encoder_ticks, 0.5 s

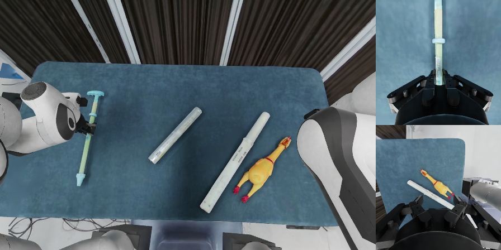R joints -4 -39 -5 -153 -4 114 37, 335 -310 303, 0 -1 -100, -100 -2 0, 85. L joints 25 16 -1 -144 1 160 -25, 427 439 41, 1 0 -100, 7 -100 0, 16. Camera 148 -12 850, 39 4 -92, 7 -100 -1
2000,1608,1992,308,2004,3349,2472,85,2336,2226,2033,412,2054,3869,1760,16

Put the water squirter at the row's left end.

2000,1608,1992,308,2004,3349,2472,85,2334,2256,2034,440,2057,3865,1760,0
